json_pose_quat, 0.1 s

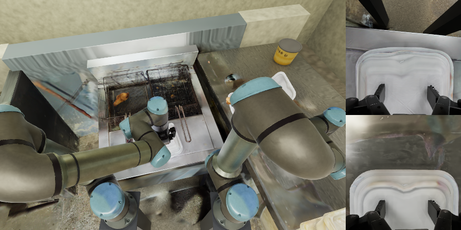R 262 -589 70, 0 0 -100, 96 27 0, 69. L 301 66 84, 0 1 -100, -30 95 1, 69. Camera -150 -7 982, 57 2 -82, 1 -100 -1
{"right": {"position": [0.262, -0.589, 0.070], "rotation": [0.001, 0.604, 0.797, 0.001], "gripper": 0.069}, "left": {"position": [0.301, 0.066, 0.084], "rotation": [0.001, 0.154, -0.988, -0.003], "gripper": 0.069}}

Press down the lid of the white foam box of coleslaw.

{"right": {"position": [0.262, -0.589, 0.066], "rotation": [-0.001, 0.604, 0.797, 0.003]}, "left": {"position": [0.302, 0.066, 0.084]}}
